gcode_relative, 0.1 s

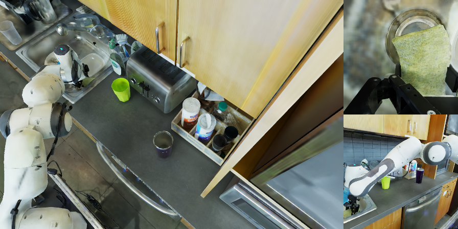R 541 592 49, 10 15 -98, 92 36 15, 63. Camera 276 -331 1181, 35 30 -89, 66 -75 1

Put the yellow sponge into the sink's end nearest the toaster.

G91 G1 X-0.2 Y0.1 Z-3.7 A0.0 B0.0 C0.0 S22.9
